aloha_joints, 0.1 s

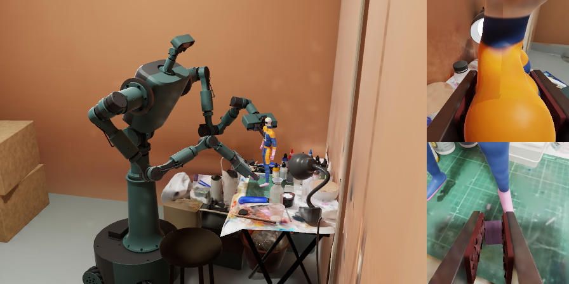R joints 153 -103 33 76 -1 -64 -148, 692 -10 67, 62 39 -68, 53 -85 0, 12. L joints -130 -103 125 -117 -15 62 15, 721 60 262, 59 -76 -26, -79 -62 0, 33. Base. Camera 1148 -1611 844, -36 87 -34, 92 39 0
[-2.278, -1.798, 2.181, -2.041, -0.269, 1.076, 0.258, 0.38, 2.679, -1.801, 0.571, 1.324, -0.012, -1.111, -2.582, 0.14, 0.000, 0.000, 0.000]

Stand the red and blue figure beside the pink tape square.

[-2.268, -1.795, 2.180, -2.034, -0.273, 1.062, 0.268, 0.31, 2.666, -1.800, 0.564, 1.304, -0.023, -1.083, -2.574, 0.06, 0.000, 0.000, 0.000]
